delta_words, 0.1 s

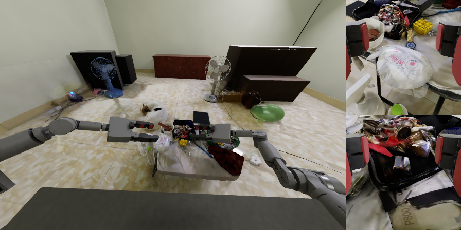R 197 659 596, -81 42 42, 47 2 88, 106. L -136 543 487, 80 50 34, 37 4 -93, 106. Base. Camera 717, 0 62 79, 100 -1 0

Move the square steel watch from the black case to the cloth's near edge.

R right 4 away 2 tipaway 1 ccw 1 close 1 L right 0 tipaway 0 B500500500
